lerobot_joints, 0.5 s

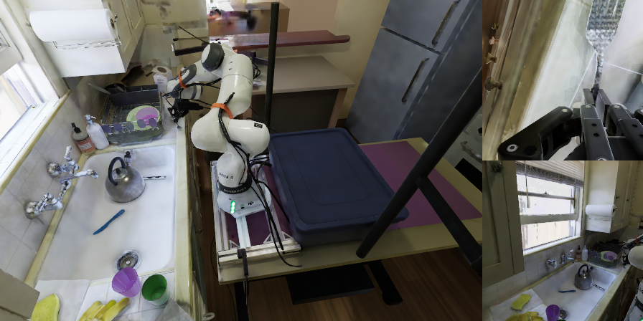R joints -106 59 40 -92 -19 147 -2, 279 -661 37, 38 -1 -92, 85 39 35, 10. Camera 49 618 865, -10 -72 -69, -99 14 0
{"j1.pos": -106.2, "j2.pos": 58.7, "j3.pos": 40.4, "j4.pos": -92.2, "j5.pos": -18.9, "j6.pos": 146.5, "j7.pos": -1.9, "grip.pos": 11}

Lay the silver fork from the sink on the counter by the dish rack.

{"j1.pos": -105.1, "j2.pos": 61.0, "j3.pos": 39.2, "j4.pos": -88.5, "j5.pos": -18.9, "j6.pos": 146.5, "j7.pos": -1.8, "grip.pos": 0}
